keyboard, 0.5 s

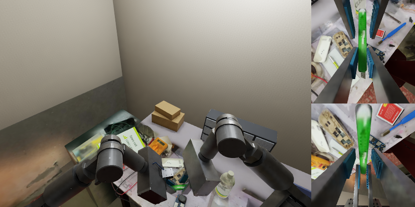R 105 539 276, -25 97 -2, 9 1 -100, 30. L 58 542 272, 57 82 6, 9 1 -100, 15. Base. Camera 643, 0 56 83, 100 0 0

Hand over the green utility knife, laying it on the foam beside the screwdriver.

R> d17 r39 s20 e5 j1 x1 L> x15
